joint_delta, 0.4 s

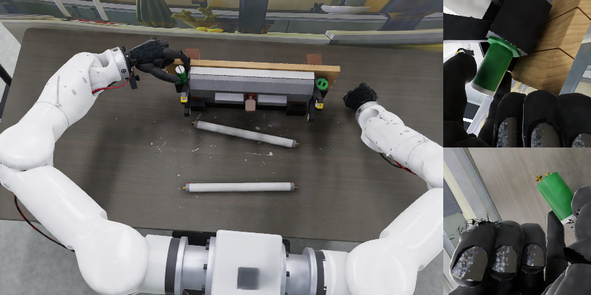R joints -9 -42 -42 -68 -41 15 -6, 574 -377 48, 8 -25 -97, -96 -29 -1, 17, tips 9 -141 201, 7 -164 192, 2 -128 109, 15 -127 98, 24 -125 89. L joints 1 -36 28 -67 -17 -55 10, 514 187 289, -43 -80 -42, 88 -48 2, 29, tips -15 139 192, -7 172 187, -18 123 105, -6 123 92, 0 126 80. Camera -41 48 1253, 34 1 -94, 7 -100 1

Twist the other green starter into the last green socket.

R501501499499499500501483r500500500 L517538480454538524582503t501500500i501499500r500500500
